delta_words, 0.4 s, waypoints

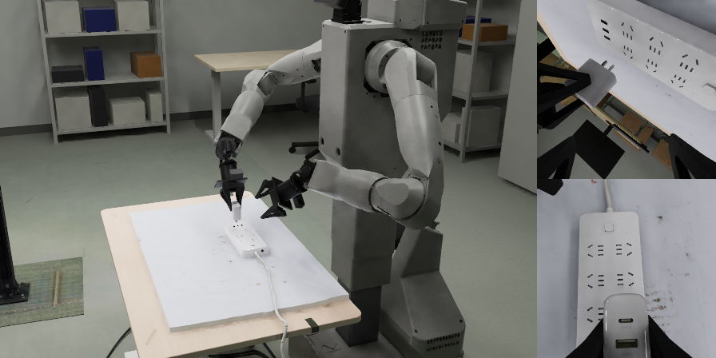R -111 785 1878, 18 79 -59, -95 0 -30, 28. L -23 753 1809, -75 61 25, 24 61 -76, 71. Camera 897, 0 34 94, 100 0 0

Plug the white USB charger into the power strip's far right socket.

R right 2 down 10 near 2 tipaway 0 close 28 L down 2 away 2 tipaway 0 open 1
